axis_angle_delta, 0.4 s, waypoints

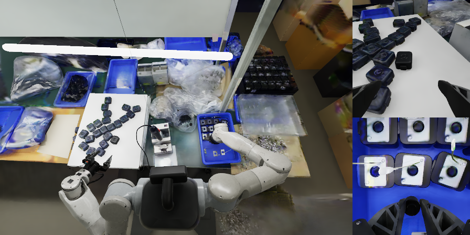R 350 -295 45, 15 1 -99, -1 -100 -1, 21. L 256 405 183, 77 -32 -56, -39 -92 -1, 82. Camera -21 -28 1197, 45 -1 -89, -5 -100 -1

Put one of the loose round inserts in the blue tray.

right position: -2.9 -2.1 -1.5; rotation: -0.47 0.75 0.46 0.9; gripper: 1.0
